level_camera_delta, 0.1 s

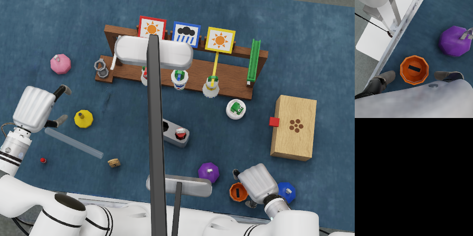R 193 1303 133, -31 94 -13, -38 0 93, 69, tips -4 80 139, -14 139 153, -14 79 81, -30 80 71, -46 83 61. L -294 1113 335, 62 74 27, 21 -49 85, 55, tips 2 82 134, 19 131 150, 18 80 81, 34 81 71, 54 79 71. Camera 1354, 0 97 26, 100 0 0

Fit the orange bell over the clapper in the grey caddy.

R497509498501501500507t500501500i500499500 L500500500500500500506t500500500i500499500
